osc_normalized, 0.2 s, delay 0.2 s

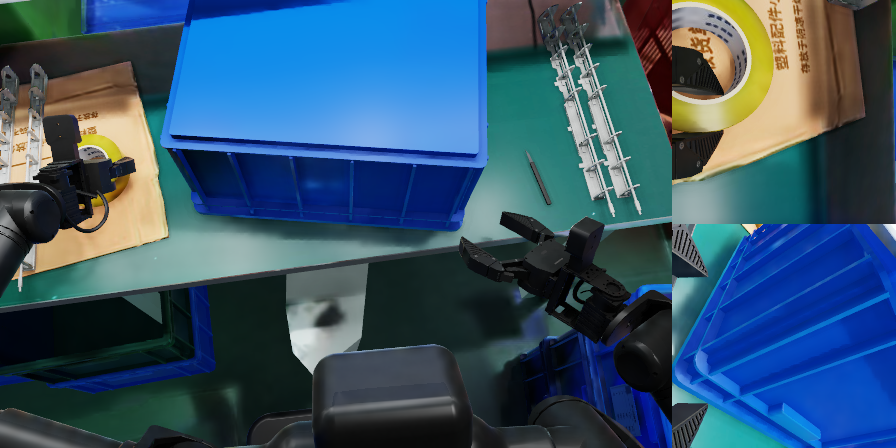R 384 -218 101, 71 60 -38, 48 -80 -37, 108. L 597 437 39, 57 -1 -82, -1 -100 0, 33. Camera 37 37 1091, 35 -2 -94, -9 -100 -2

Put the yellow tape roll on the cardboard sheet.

[0.000, 0.000, 0.000, 0.000, 0.000, 0.000, -1.00, 0.004, 0.000, 0.002, 0.000, 0.000, 0.000, 1.00]
